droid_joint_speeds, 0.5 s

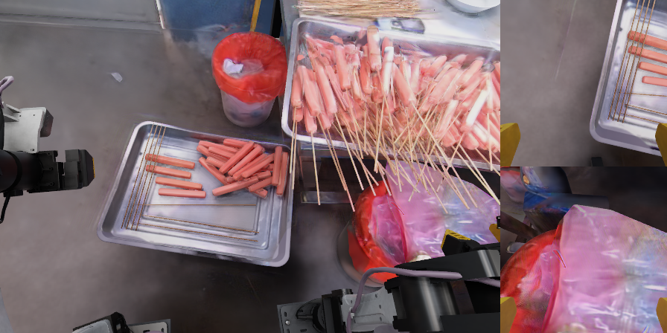R joints -96 94 82 -87 -56 -101, 111 -506 415, 83 0 -55, 1 -100 1, 94. L joints 13 78 98 -83 7 12, 279 276 497, 47 -1 -88, 0 -100 1, 94. Camera -13 -8 995, 47 -11 -87, -12 -99 6

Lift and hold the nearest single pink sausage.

[0.00, 0.00, 0.00, 0.00, 0.00, 0.00, 0.00, -0.21, 0.18, -0.06, 0.06, 0.01, 0.44, 0.00]
